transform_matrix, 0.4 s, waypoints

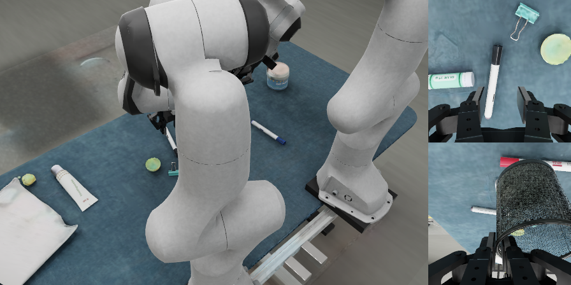R 434 -176 169, 17 70 -69, -98 15 -9, 7. L 446 43 117, 13 -3 -99, 17 99 0, 34. Camera -274 504 963, 51 -45 -74, -66 -75 0
right matrix: -0.046 -0.984 0.171 0.434 -0.699 0.154 0.699 -0.176 -0.714 -0.088 -0.695 0.169; gripper: 0.007
left matrix: -0.978 0.166 0.129 0.446 0.164 0.986 -0.027 0.043 -0.132 -0.005 -0.991 0.117; gripper: 0.034

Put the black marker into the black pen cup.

right matrix: -0.051 -0.982 0.182 0.434 -0.683 0.167 0.711 -0.188 -0.729 -0.088 -0.679 0.166; gripper: 0.000
left matrix: -0.949 0.284 0.136 0.449 0.281 0.959 -0.044 0.038 -0.142 -0.004 -0.990 0.104
